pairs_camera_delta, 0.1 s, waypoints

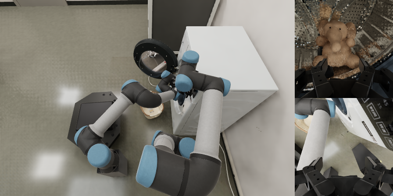R 202 -30 904, 0 56 83, 80 50 -34, 85. L 386 -63 1330, 82 50 28, -33 81 -49, 64. Camera 1503, -1 -53 -85

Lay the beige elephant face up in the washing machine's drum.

R: position x=+0 y=+0 z=+0 | L: position x=+21 y=+6 z=+9 rotation rx=-0.5 ry=-1.0 rz=-0.7 grip=-1
